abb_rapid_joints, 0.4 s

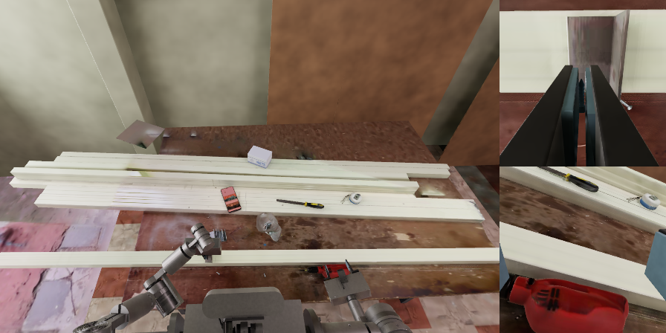R joints 59 -86 71 118 -46 -25 -153, 312 -398 147, 93 3 -37, 13 -96 26, 82. L joints -121 -104 141 -86 -14 114 -55, 412 171 89, 5 1 -100, -4 -100 -1, 3. Camera -95 -6 1280, 66 -3 -75, -5 -100 0
T_ROB_R: MoveAbsJ [58.9,-85.8,71.2,118.3,-46.0,-25.1,-152.7], vmax, fine, tool0;
T_ROB_R: g_MoveTo 82.0;
T_ROB_L: MoveAbsJ [-121.0,-104.0,140.9,-85.9,-14.3,113.8,-54.7], vmax, fine, tool0;
T_ROB_L: g_MoveTo 2.9;

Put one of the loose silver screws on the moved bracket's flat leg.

T_ROB_L: MoveAbsJ [-121.9,-102.9,142.0,-85.9,-16.3,112.9,-55.6], vmax, fine, tool0;
T_ROB_L: g_MoveTo 0.0;
